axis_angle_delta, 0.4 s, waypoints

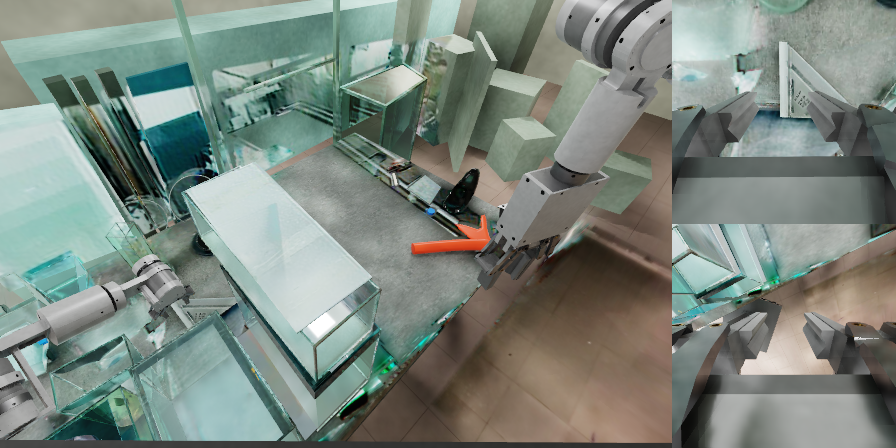R 400 -271 636, 0 0 -100, 34 -94 0, 41. L 610 506 136, 21 22 -95, 71 -70 0, 56. Base. Camera 104 -1 1069, 68 0 -73, 0 -100 1

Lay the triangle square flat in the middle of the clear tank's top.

right rotation: 0.04 -0.02 1.00 0.1; gripper: 4.1
left position: 0.1 0.0 -2.6; gripper: 5.7
base: 0.0 0.0 0.0
